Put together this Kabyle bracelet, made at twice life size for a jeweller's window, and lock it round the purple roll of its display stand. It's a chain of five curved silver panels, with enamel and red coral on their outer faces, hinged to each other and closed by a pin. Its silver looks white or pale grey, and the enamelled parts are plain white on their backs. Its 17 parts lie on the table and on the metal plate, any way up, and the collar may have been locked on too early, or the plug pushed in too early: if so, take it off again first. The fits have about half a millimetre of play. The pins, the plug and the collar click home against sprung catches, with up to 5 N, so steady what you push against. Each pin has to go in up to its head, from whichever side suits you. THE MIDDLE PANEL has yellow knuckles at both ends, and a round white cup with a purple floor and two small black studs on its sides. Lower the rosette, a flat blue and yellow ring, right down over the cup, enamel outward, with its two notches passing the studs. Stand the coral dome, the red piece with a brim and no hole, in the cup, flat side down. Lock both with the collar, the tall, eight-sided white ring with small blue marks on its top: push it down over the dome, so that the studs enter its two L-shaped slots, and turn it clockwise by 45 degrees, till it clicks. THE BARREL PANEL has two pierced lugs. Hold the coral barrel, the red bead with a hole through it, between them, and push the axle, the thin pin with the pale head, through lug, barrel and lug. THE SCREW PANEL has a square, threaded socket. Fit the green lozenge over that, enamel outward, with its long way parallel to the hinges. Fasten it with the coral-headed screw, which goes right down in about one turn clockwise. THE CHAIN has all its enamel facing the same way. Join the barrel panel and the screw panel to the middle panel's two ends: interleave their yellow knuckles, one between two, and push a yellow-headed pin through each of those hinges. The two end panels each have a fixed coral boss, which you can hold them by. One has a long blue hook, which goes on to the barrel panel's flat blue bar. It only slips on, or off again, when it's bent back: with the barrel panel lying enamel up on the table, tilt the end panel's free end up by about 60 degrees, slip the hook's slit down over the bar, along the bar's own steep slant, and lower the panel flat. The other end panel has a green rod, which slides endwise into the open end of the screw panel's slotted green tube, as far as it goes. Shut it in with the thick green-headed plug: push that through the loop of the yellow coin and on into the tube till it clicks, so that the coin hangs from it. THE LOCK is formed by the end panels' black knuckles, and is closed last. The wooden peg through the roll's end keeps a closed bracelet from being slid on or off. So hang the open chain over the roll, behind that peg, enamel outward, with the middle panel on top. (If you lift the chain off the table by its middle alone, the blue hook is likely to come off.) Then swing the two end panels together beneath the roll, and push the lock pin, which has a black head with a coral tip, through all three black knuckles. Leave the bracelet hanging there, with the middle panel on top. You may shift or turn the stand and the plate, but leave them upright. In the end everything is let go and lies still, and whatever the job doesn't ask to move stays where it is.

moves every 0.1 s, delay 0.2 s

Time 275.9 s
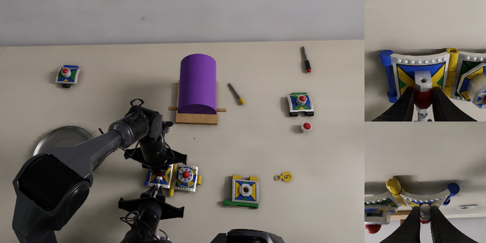C565 R477708298509569572401498514011 L479709310509597477598487486019

R500500504 L499500499
R500500503
R500500503
R500500502
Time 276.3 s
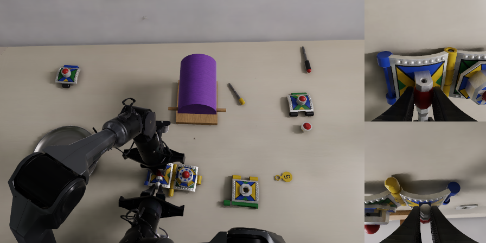C565 R477708299509569572401498514011 L479709310514596475597482485019

hold
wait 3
R502498505501501499490 L498502493497501501490
R505497510501502498490 L497503488495501502490
R505497510 L497502489496501502490
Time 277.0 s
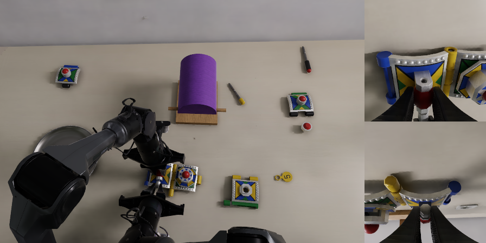C565 R477708300509569572401499513011 L479709310514596475597482485019

R506496512501503499490 L496503486494501502490
R507496514502504499490 L496504483493502502490
R506496512502504499490 L496504483493502502490
R508495515502504499490 L495504480492502503490
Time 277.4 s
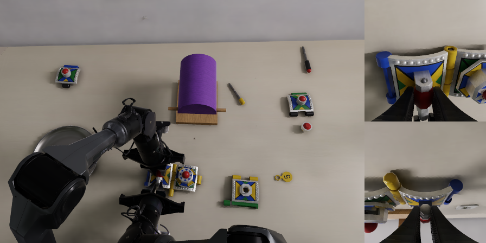C565 R477708301509569572401500513011 L479709310514596475597482486019

R509494517503504499490 L495505478491502503490
R509494519503505499490 L494505476490502503490
R510494521503505498490 L494505474490502504490
R511494522504505498490 L494505474489503504490
R511494522504505498490 L495505475490503504490
R511494522503505499490 L495504475490503503490
R511494522503505499490 L494505474490503504490
R511494522503505499490 L494505475490503504490
R511494521504505498490 L495504474490503504490
R511494521504505498490 L495504474490503504490
R511494521504505498490 L495505474490503504490
R511494521504505498490 L495504474490503503490
R511494521504505498490 L495504474490503503490
R511494521504505498490 L495505474490503504490
R511494521504505498490 L495505474490503504490
R511494521504505498490 L495504474490503504490
R509495517503505499490 L496504479492502503490
R507496514502504499490 L497503483493502502490
R506497512502504499490 L497503486494502502490
R506497512502504499490 L497503485494502502490
R505497510502503499490 L497503487495501502490
R503498507501503500490 L498503490496501502490
R502499505 L498503493498500501490
R501500503500502500490 L499502495
R501500503 L499502495
R501500503 L499502495
R501499503 L499502495
R501499503 L499502495
R501500503 L499502495
R501500503 L499502495
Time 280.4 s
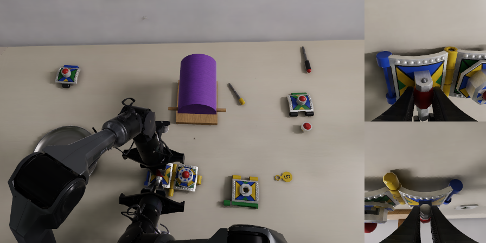C565 R477708301509569572401500513011 L479709310514596475597482486019

R501500503 L499502495
R501500503 L499502495
R501500503 L499502495
R501500502 L499502495
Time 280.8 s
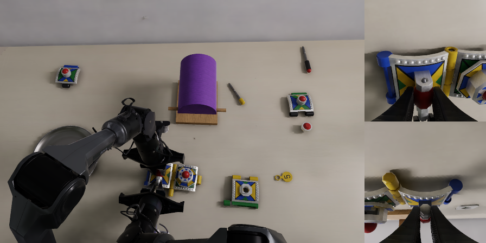C565 R477708301509569571401500513011 L479709310514596475597482486019

R501500500500500500524 L500500500501500500523
R500501498499500500524 L501499505502499499523
R499502497499500500518 L501500505502499499518
R495503491499497501500 L502499509504499499500
R493501487498497501500 L501488512507499498500
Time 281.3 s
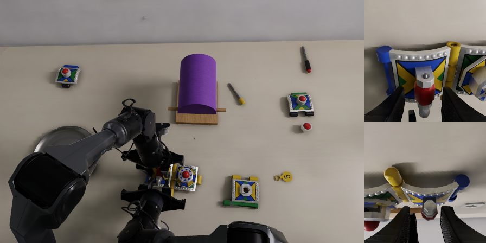C565 R478707304512569572401500517033 L478709309513595473597483486041

R493499486498497501500 L500480515509498498500
R493497485498496501500 L499474516511498498500
R493498485498496501500 L500478516510498498500
R493487481498497502500 L499472518511497497500
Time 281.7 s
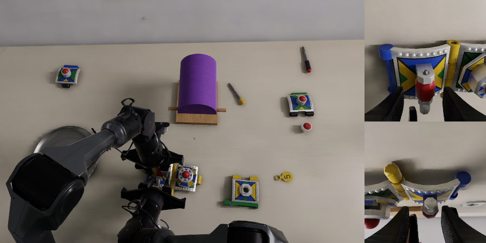C565 R479707304513568572401501516033 L478706309513596475598483486041

R493477477498497502500 L499464521513497497500
R492480478498497502500 L500468520513497497500
R492489480498496502500 L501478518511498497500
R492498483497496501500 L502487516508498497500
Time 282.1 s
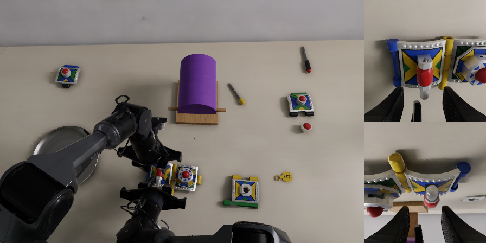C565 R479701303513568572401501517033 L477699310513597481598484485041

R493501484497497501500 L503490515507498497500
R493501484497497501500 L503490514507499497500
R493501484498497502500 L504490514507499497500
R494501487498497502500 L503492513506499497500
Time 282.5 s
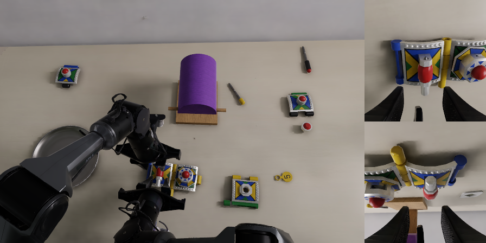C565 R478701301513568572401501516033 L476698311513598482598484485041

R495501492499498502500 L503495510505499498500
R498502496 L502497507503499499500
R499502498 L501499503
R500502499
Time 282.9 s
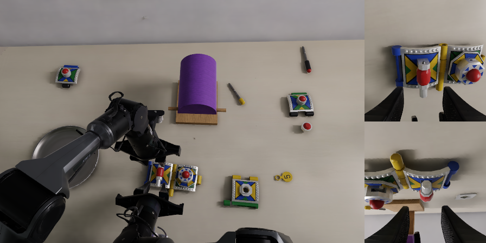C565 R477700299510569571401500514033 L477696313515598487597483485041

hold
hold
hold
hold
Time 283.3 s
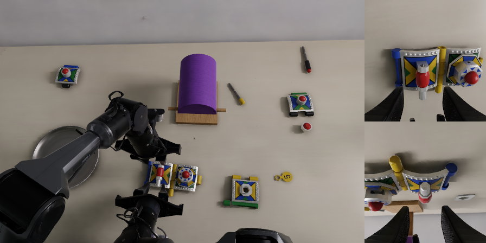C565 R477701298510569571401500514033 L477696314515598487597483486041

hold
R505499497497505505540
R509499493495511510540
R513499490493516514540
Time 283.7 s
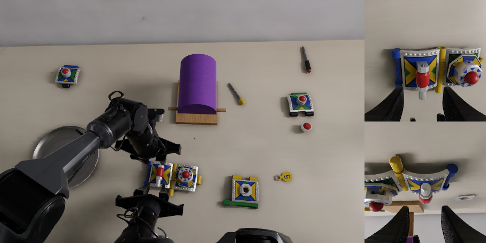C565 R477701298509570571401499515048 L477696314515598487597483486041

R514500489493518515526
R514500489493519515513
R514500490493519515500
R514500490493520515500
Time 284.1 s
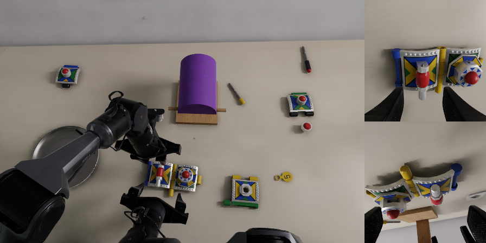C565 R481700294510576564407485532093 L477696314515598487597483486041

R515500491493520515500
R515500491493521515500
R514500490493521514500
R513499490492521514500
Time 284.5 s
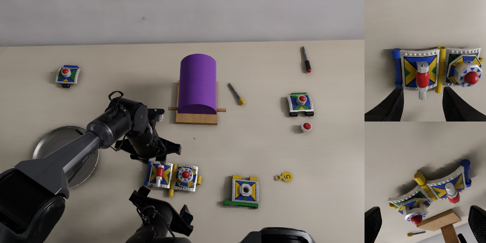C565 R485699289509582556419473552093 L477696314515598487597483486041

R513499489492521513500
R513499489493522513500
R513500489493522513500
R513500489493522513500
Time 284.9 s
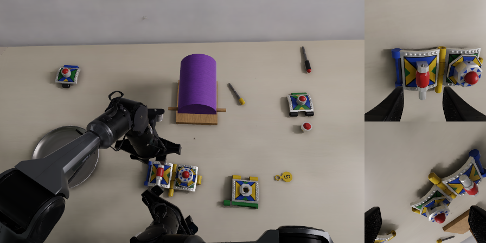C565 R489699285509587548438467571093 L477696314515598487597483486041

R512499489493522512500
R511499489493523512500
R511499489493523512500
R511499489493523511500
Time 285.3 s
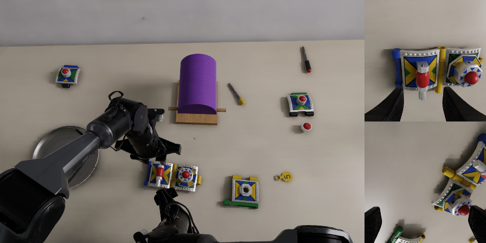C565 R493698281507591540461466585093 L477696314515598487597483486041

R511499488492523511500
R510498488492523511500
R510498488492523510500
R509498488493523510500
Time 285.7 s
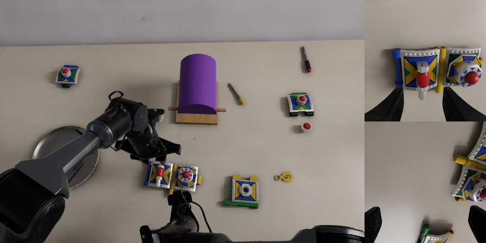C565 R498697276505595531487470594093 L477696314515598487597483486041

R509498488493523509500
R509498488492524509500
R509498488492524509500
R509498488492524509500
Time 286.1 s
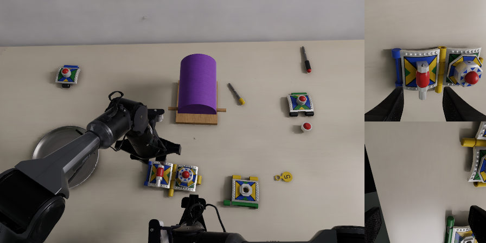C565 R501696272502597523513476596093 L477696314515598487597483486041

R508498488492524508500
R507498489492524508500
R507498490492524507500
R507498492492524507500
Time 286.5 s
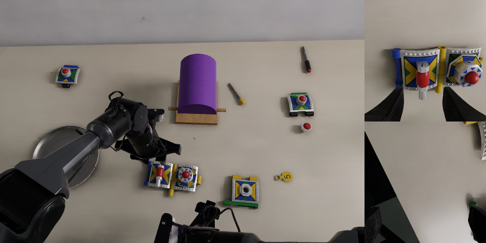C565 R504695267499599516539486591093 L477696314515598487597483486041

R508499494492524506500
R508499498492525506500
R508500501493525505500
R509500509494525504500
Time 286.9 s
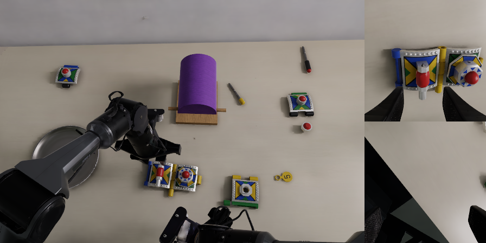C565 R507694264495600508562496578093 L477696314515598487597483486041

R510501515495525504500
R512503526496525502500
R513505535497524501500
R510504529498518500500
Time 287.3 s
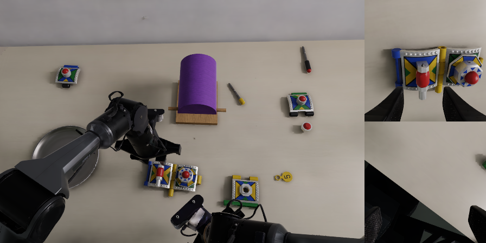C565 R511695268493600504581503558093 L477696314515598487597483486041

R512505530498516499500
R516507533498517498500
R516508532498516498500
R520508532498516497500
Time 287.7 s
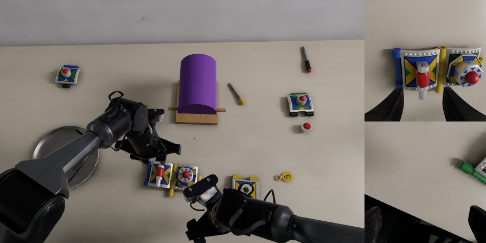C565 R516695278494600504591504540093 L477696314515598487597483486041

R522508533498517497500
R521508530498516498500
R524508529498516498500
R524507528498516498500
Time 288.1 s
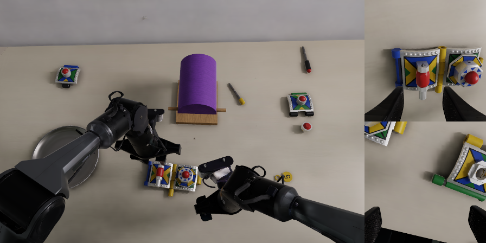C565 R522697288497600503597502523093 L477696314515598487597483486041

R524507526498515498500
R516506518499510498500
R514505514499509499500
R513505513499508499500
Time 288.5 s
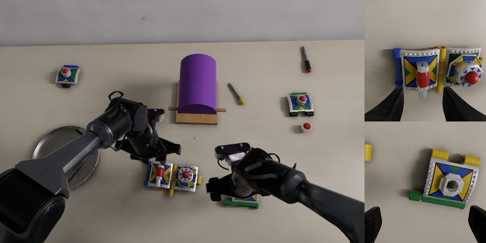C565 R530699296499600502600501507093 L477696314515598487597483486041

R514505513499508499500
R513505511498507499500
R511505509499506499500
R509505508499505499500
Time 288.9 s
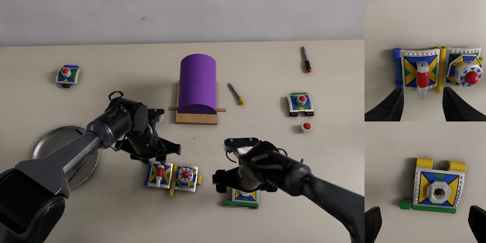C565 R534699299500600502600500499093 L477696314515598487597483486041

R508505508499505499500
R509505508499505499500
R509504508499505499500
R506504506499503499500
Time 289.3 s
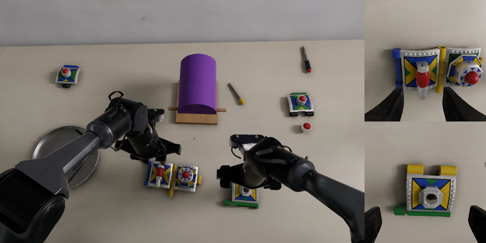C565 R536700301500600501600500494093 L477696314515598487597483486041

R504504505
R502503504
R502502503
R502502503
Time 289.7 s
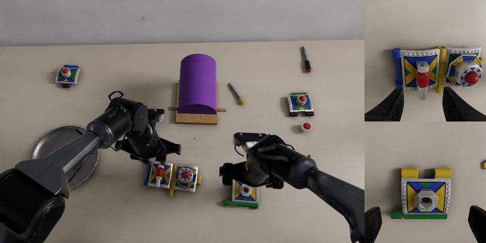C565 R537700301501600500600500492093 L477696314515598487597483486041

R501502503
R501502503
R500501503
R500499503
R499499502
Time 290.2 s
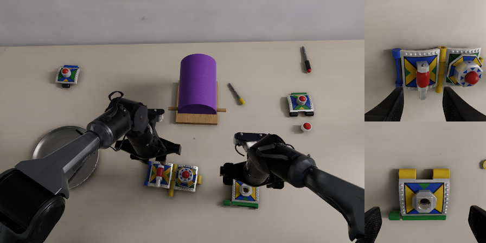C565 R538701301501600499600499491093 L477696314515598487597483486041

hold
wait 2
R500514501
R500529502
R501537501
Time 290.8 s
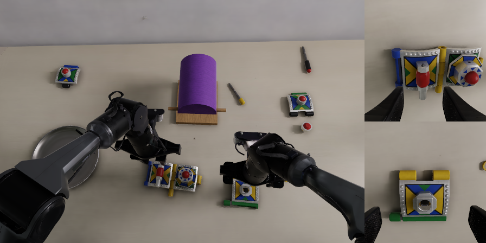C565 R538701302501600500600499490093 L477696314515598487597483486041

R503539498
R503530497
R503522497
R504513497
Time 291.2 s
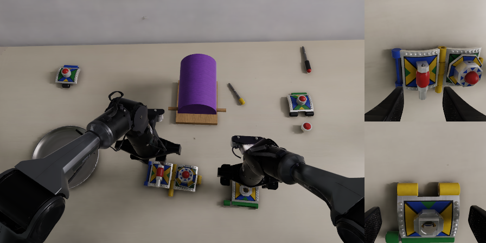C565 R537713303500600500600500490093 L477696314515598487597483486041

R504507496
R504504496
R504503495
R504503495499500499460
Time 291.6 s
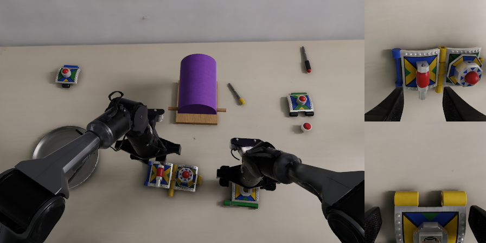C565 R537715304500600501600500490093 L477696314515598487597483486041

R504503495499500499460
R504502496499500499460
R503502497499500499460
R503502497499500500460
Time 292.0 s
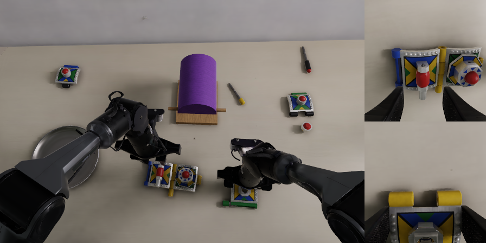C565 R537715303500600501600500490072 L477696314515598487597483486041

R503502497499500500460
R503491497
R503479497
R502469497
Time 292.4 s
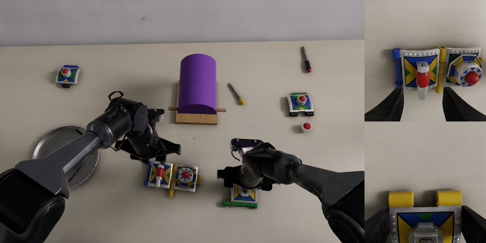C565 R537715303500600501600500490072 L477696314515598487597483486041

R500462499
R497471502
R497482503
R497490503
